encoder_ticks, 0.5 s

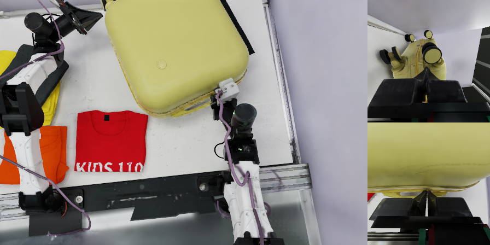R joints -7 50 20 7 -22 -9, 298 -279 124, 89 28 -36, 30 -95 0, 0. L joints -6 153 117 42 53 -90, 618 86 158, 52 -85 6, -12 0 99, 0. Camera 66 -159 885, 20 -2 -98, -10 -100 0
1968,2618,2276,2128,1795,1948,0,1977,3793,3383,2528,2647,1030,0

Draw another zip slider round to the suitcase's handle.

1969,2618,2276,2128,1795,1947,0,1977,3799,3361,2448,2643,1038,0
